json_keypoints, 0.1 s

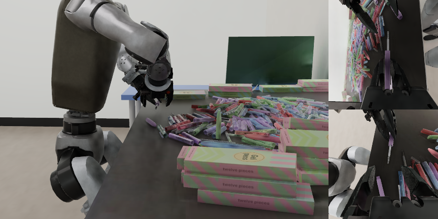R 144 46 46, -10 66 -74, 99 16 0, 55. L 139 131 35, 58 -55 -60, -72 0 -70, 11. Camera 231 -988 258, -6 97 -22, 100 6 -1
{"right": {"points": [156.5, -33.7, 134.4, 107.0, 40.0, 45.4, 181.2, 51.8, 45.7]}, "left": {"points": [69.8, 197.1, 106.6, 128.3, 130.6, 24.2, 150.4, 130.5, 45.7]}}

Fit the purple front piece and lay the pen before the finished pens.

{"right": {"points": [160.0, -48.3, 143.0, 103.6, 12.7, 48.4, 176.9, 32.9, 48.3]}, "left": {"points": [69.9, 197.4, 106.1, 132.4, 131.6, 26.9, 146.7, 131.5, 40.9]}}
